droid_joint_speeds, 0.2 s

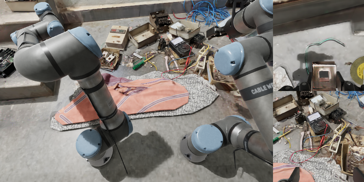R joints -72 -52 -111 -76 80 16, 374 -325 441, 52 -1 -85, -2 -100 0, 87. L joints -57 -113 -89 -69 90 -51, 599 484 153, 0 0 -100, 99 -11 0, 42. Camera -162 40 942, 50 0 -87, -4 -100 -2

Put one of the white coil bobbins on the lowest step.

[0.00, 0.00, 0.00, 0.00, 0.00, 0.00, 0.00, 0.41, 0.14, 0.07, -0.20, 0.03, 0.52, 0.98]
